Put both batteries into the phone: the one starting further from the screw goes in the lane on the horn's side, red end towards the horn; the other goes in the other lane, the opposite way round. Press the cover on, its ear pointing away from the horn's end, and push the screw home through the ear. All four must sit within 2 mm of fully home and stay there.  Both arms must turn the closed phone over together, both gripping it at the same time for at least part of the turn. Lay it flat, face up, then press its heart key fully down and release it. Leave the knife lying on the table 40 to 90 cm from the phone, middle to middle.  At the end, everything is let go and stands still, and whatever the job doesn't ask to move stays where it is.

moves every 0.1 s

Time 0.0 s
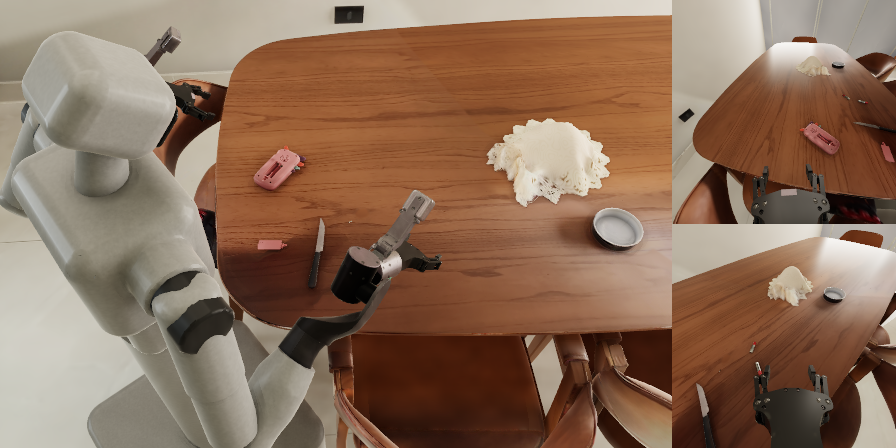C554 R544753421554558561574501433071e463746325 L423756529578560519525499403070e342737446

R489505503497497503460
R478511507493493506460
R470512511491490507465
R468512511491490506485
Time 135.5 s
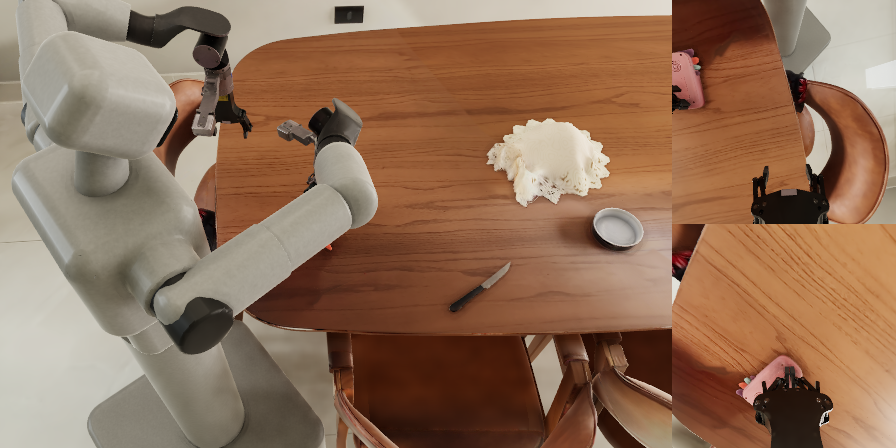C554 R489783476487599510573503568002e502683397 L435765514500600500401500512070e362668503

hold
hold
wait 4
R500501500
R500502500
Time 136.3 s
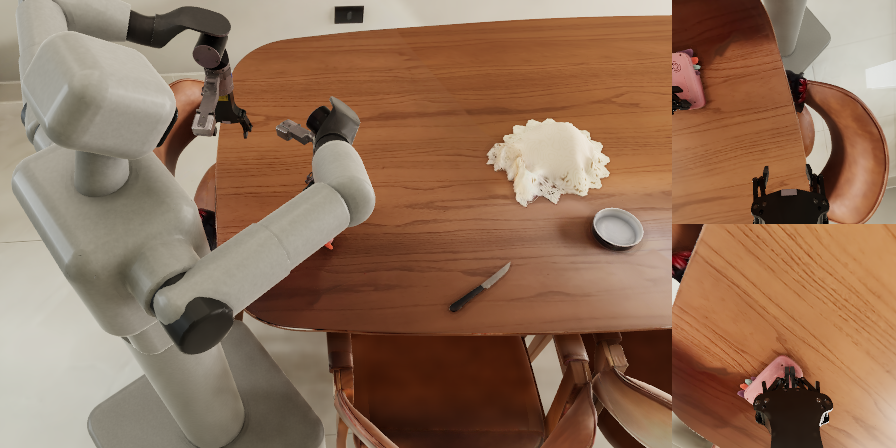C554 R489783476488599509574503568002e501683398 L435765514500600500401500512070e362668503

R500502500
hold
R500502500e502509497
R500502500e502510496
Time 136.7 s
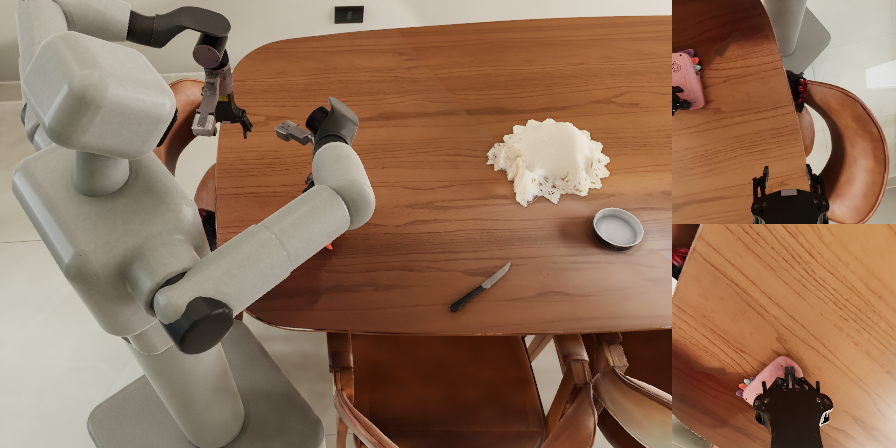C554 R489784476488599509573503568002e502684398 L435765514500600500401500512070e362668503

R499502500
hold
hold
hold
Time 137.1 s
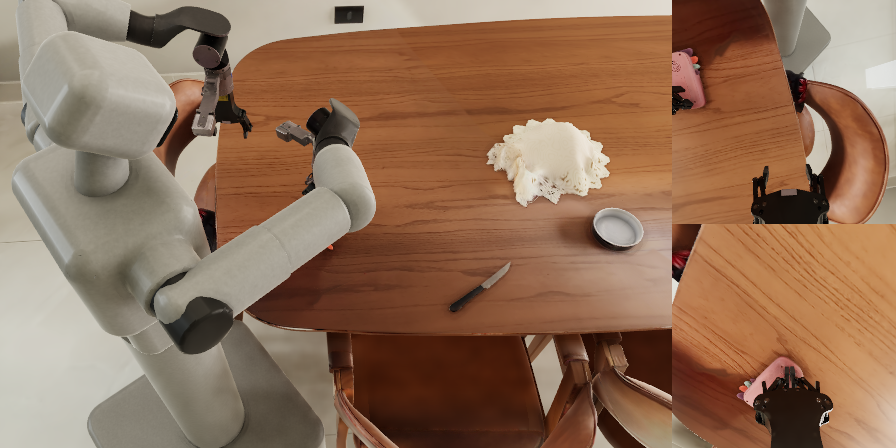C554 R489784475487599509574503568002e502685398 L435765514500600500401500512070e362668503

hold
hold
hold
hold
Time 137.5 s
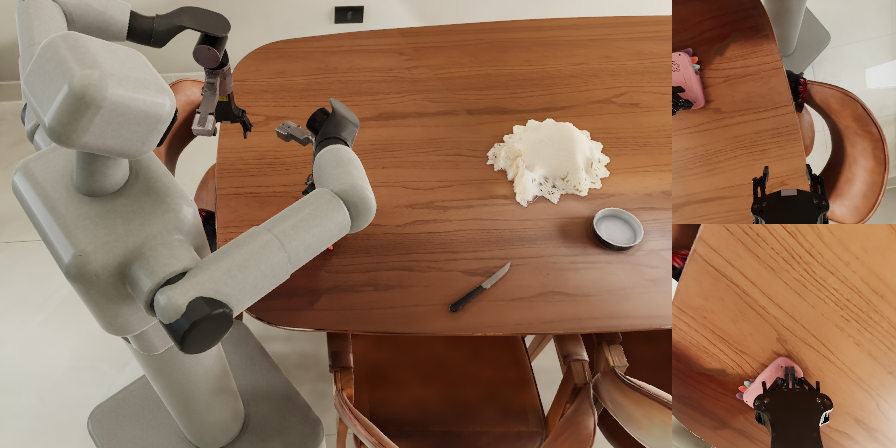C554 R489784476488599509573503568002e502686397 L435765514500600500401500512070e362668503

hold
R500501500
hold
R500502500
R500502500
R500503500
R500503499e501508497
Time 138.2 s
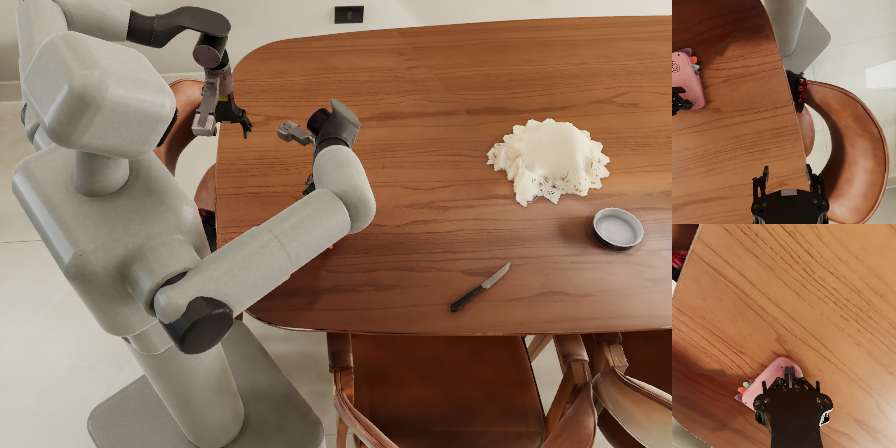C554 R489784476488599509573503568002e502687397 L435765514500600500401500512070e362668503

R500503499e502509497
R500500500
hold
hold
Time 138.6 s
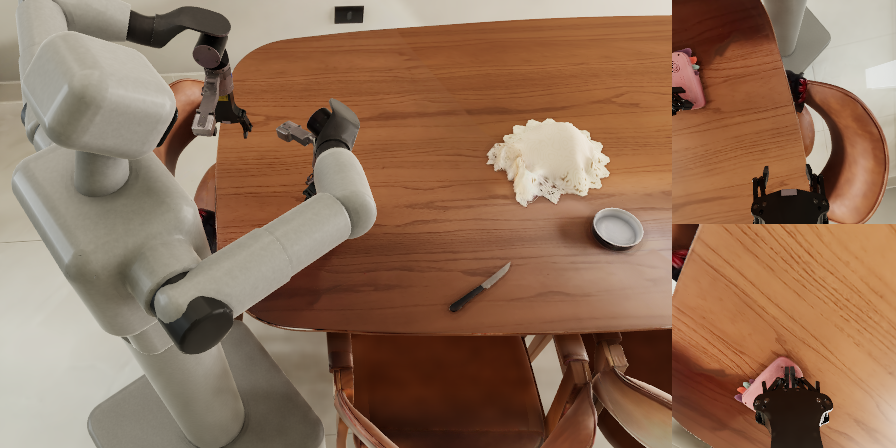C554 R489784476488599509574503568002e502688397 L435765514500600500401500512070e362668503

hold
R500499500
hold
hold
hold
hold
hold
hold
hold
R500499500
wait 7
R500499500
R500498500
hold
hold
hold
hold
hold
hold
R499500500500500500514
R499500500500500500506
hold
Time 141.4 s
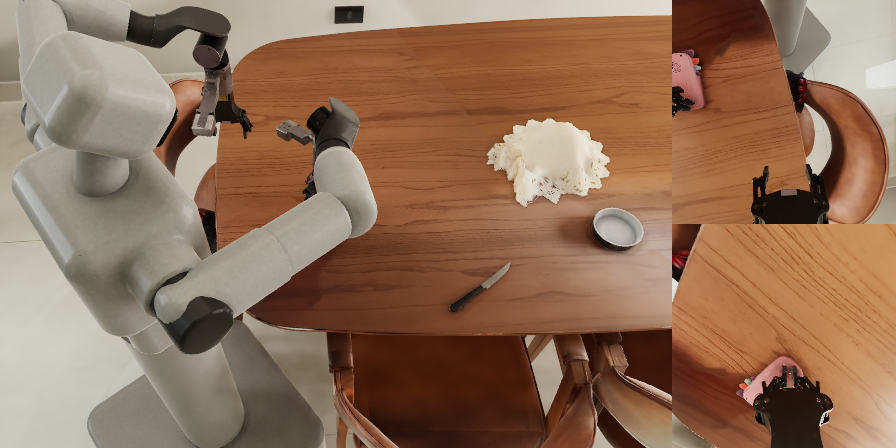C554 R489784476488599509573503568009e502688397 L435765514500600500401500512070e362668503

hold
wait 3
R500498500
R500496500
R502492500498500498500
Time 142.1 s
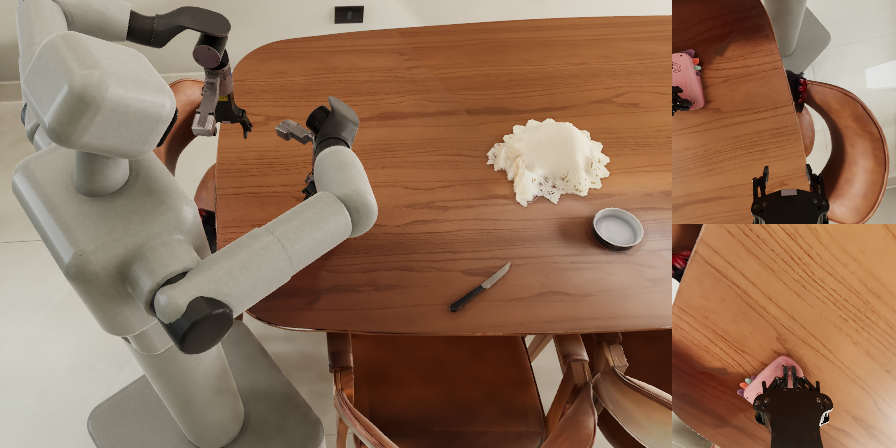C554 R489783476488599508574503568007e502687397 L435765514500600500401500512070e362668503

R503489499496500496500
R502492500498499497500
R502497501
hold
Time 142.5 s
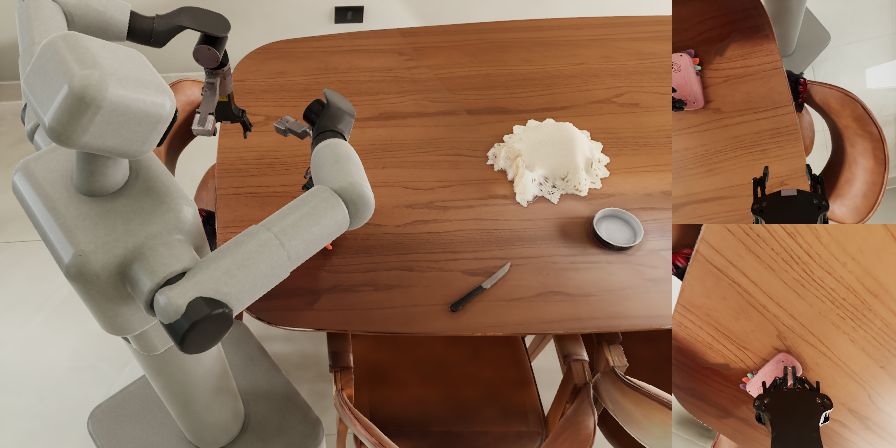C554 R489780476491599506573503568007e501685398 L435765514500600500401500512070e362668503

hold
hold
R501500500500500500493
R501500500500500500493
R500503500
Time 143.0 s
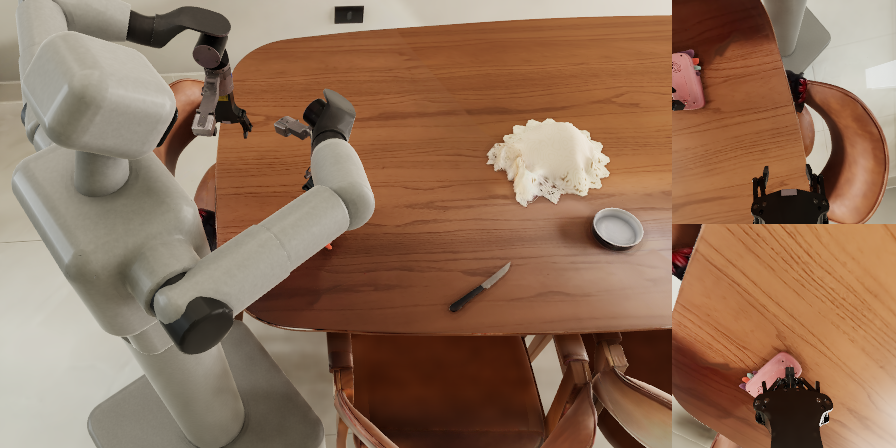C554 R490780476491599506573503568000e501685398 L435765514500600500401500512070e362668503

R500506500
R500508499
R499508500
R499507500
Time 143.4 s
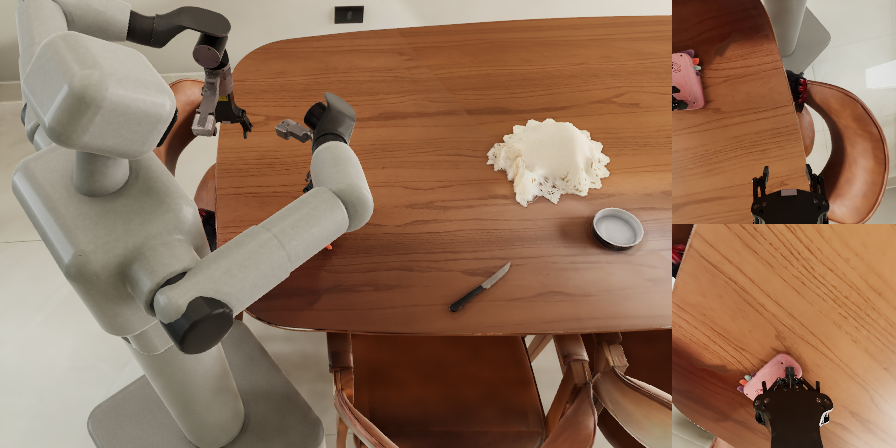C554 R490783475491599506573503568000e501686398 L435765514500600500401500512070e362668503

R499506500e499511499
R500505500e500511498
R497504499
R499503500
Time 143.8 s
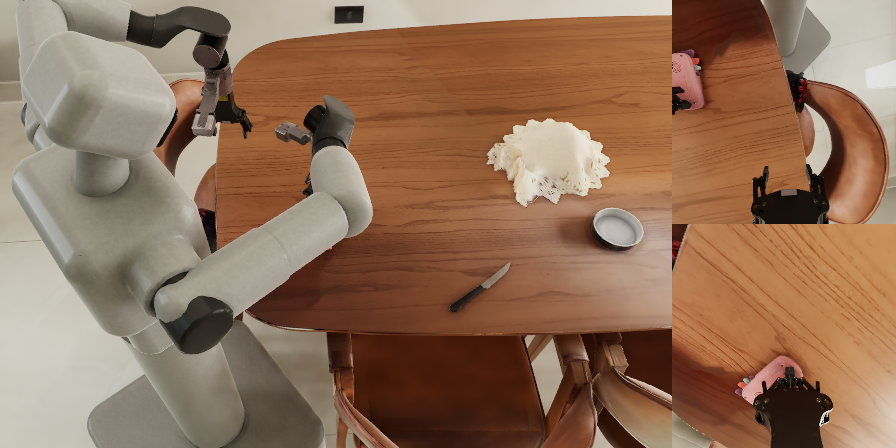C554 R490784476491599506573502568000e501689398 L435765514500600500401500512070e362668503

R500503500
R499504500
R499505499
R498505499
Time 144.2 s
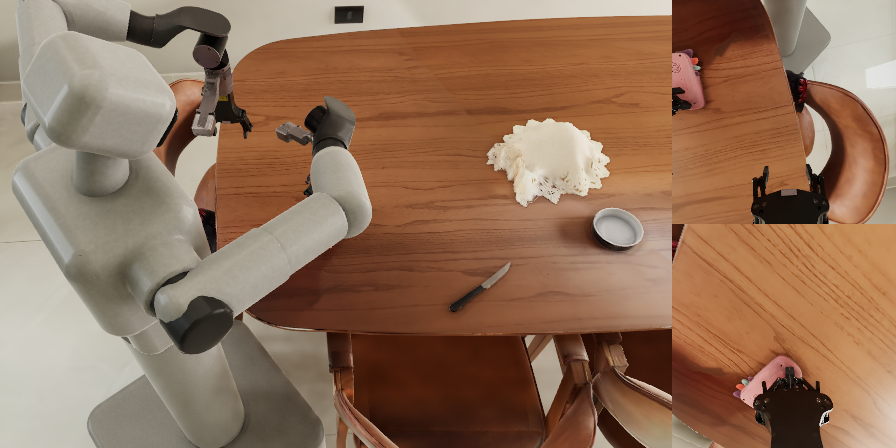C554 R490785476491599506573502568000e500690398 L435765514500600500401500512070e362668503

R500500500
hold
hold
hold
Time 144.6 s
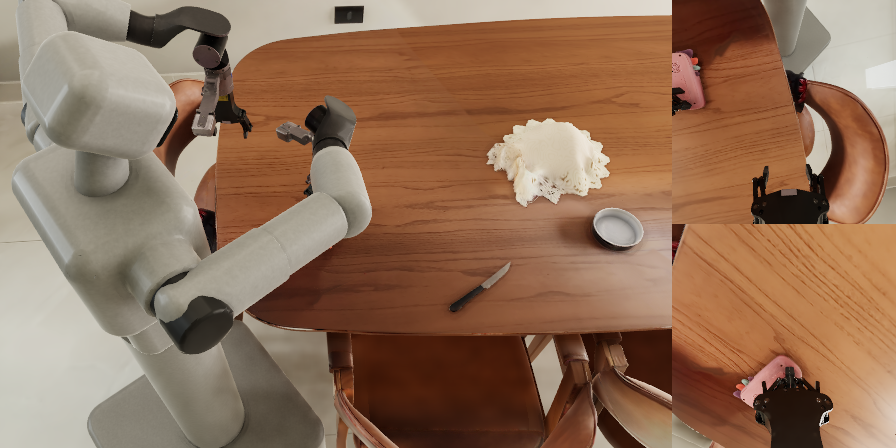C554 R490785476491599506573503568000e501689398 L435765514500600500401500512070e362668503

R500489500
R500477500
R500481501
R500492501
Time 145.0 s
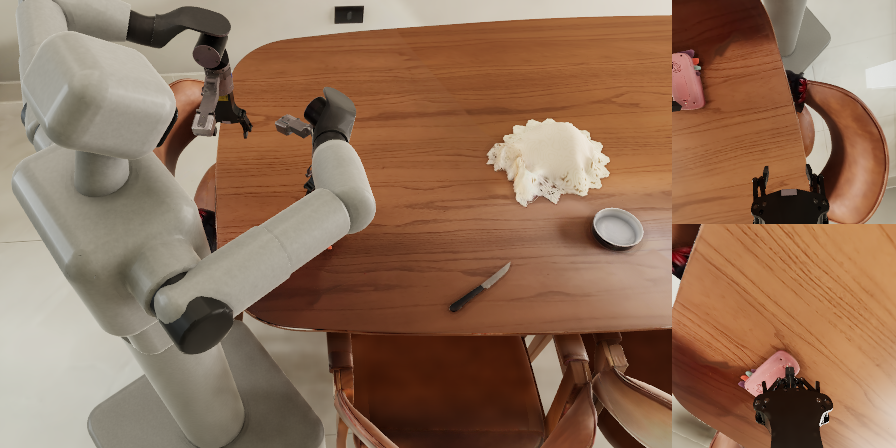C554 R490779476491599506573502568000e502686397 L435765514500600500401500512070e362668503

hold
hold
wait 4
R502487495502500502540
R505474490504500503540
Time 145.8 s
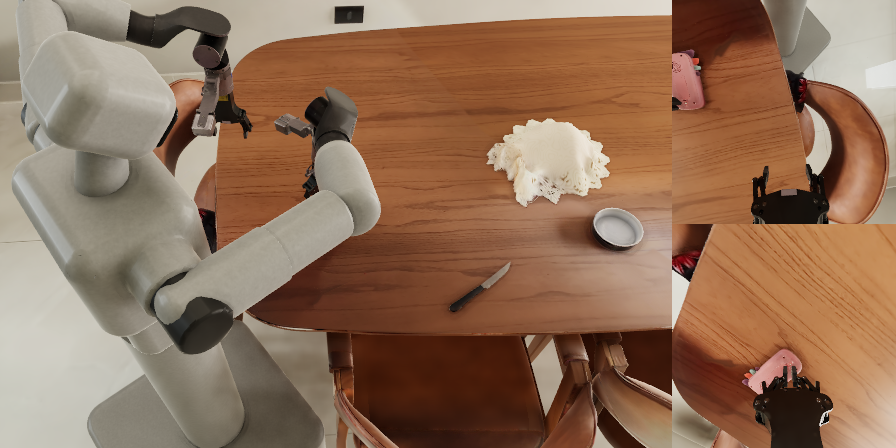C554 R490776474489599507573503568018e505685394 L435765514500600500401500512070e362668503

R513475482507501505540
R515483474509501508540
R517489470510501508529
R515489470510501508517
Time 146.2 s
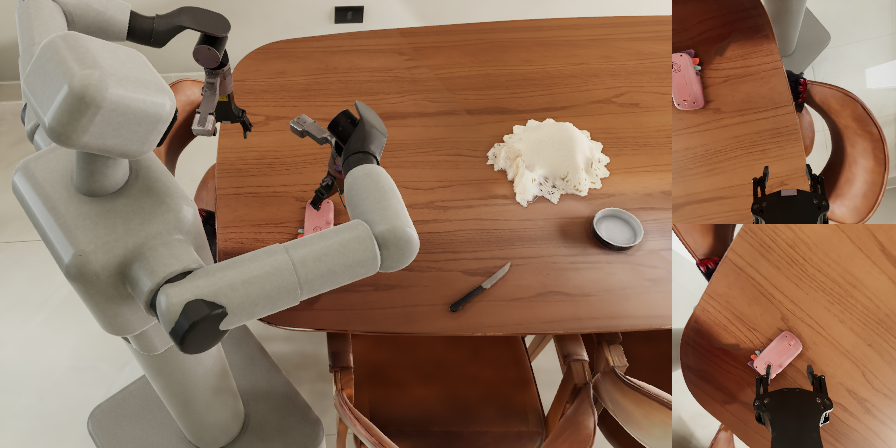C554 R496769464480596520574501568067e517683375 L435765514500600500401500512070e362668503

R514489469510500509500
R515490471509501509500
R516491470509501509500e510510447
R515491469510501509500e506510446
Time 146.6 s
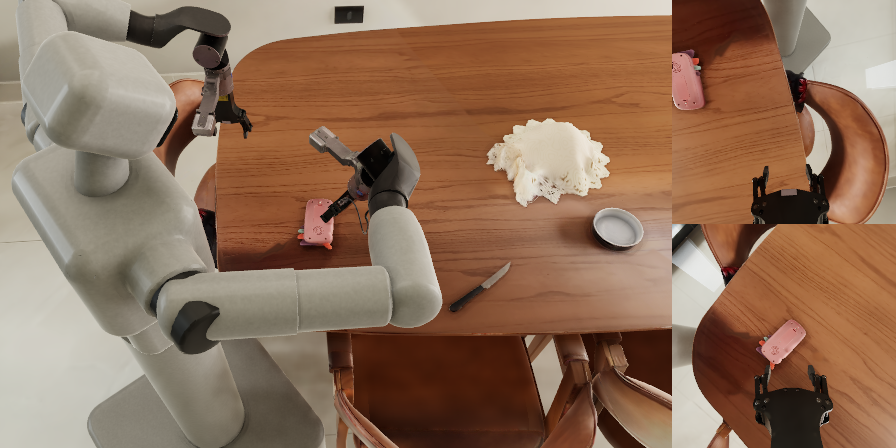C554 R502764453468589534573501568069e523685354 L435765514500600500401500512070e362668503

R515492469509501508500
R515491470509501508500
R515490470509501509500
R516492470509501509500
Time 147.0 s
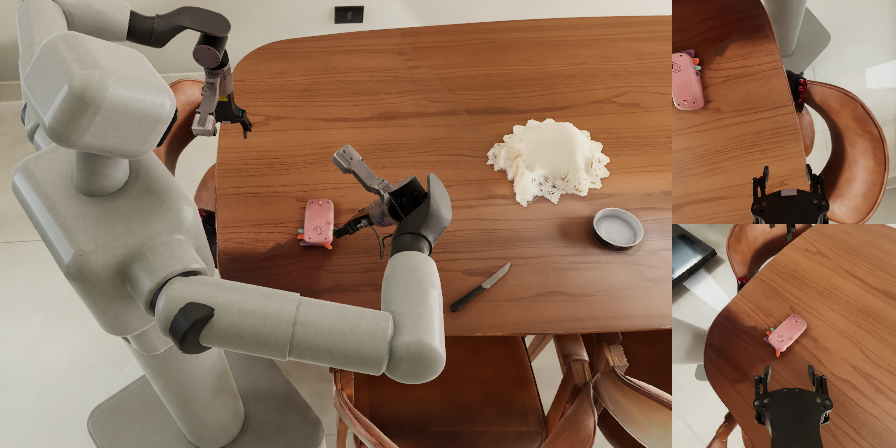C554 R508760441458578545574500568069e523686336 L435765514500600500401500512070e362668503

R515491470509501508500
R516491468509502508500
R515491469509501508500
R516492469509501509500
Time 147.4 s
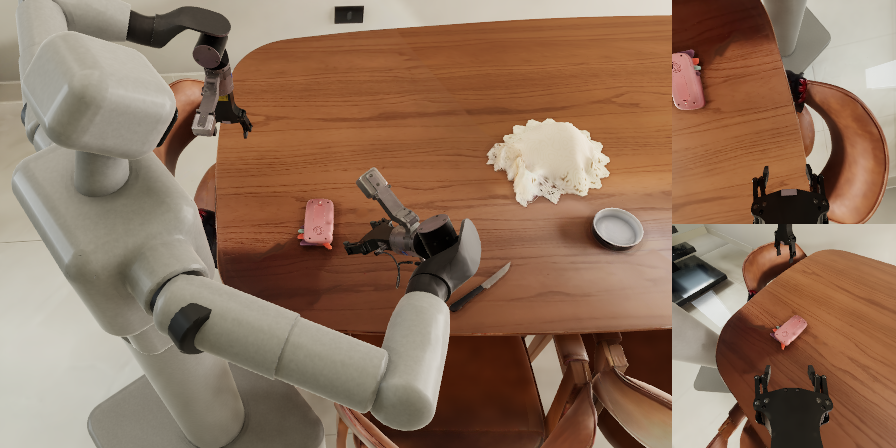C554 R513755429449566556574500567069e520686322 L435765514500600500401500512070e362668503

R516492472508502508500e490506476
R516495475506502506500
R510496482506501505500
R508498485505501504500
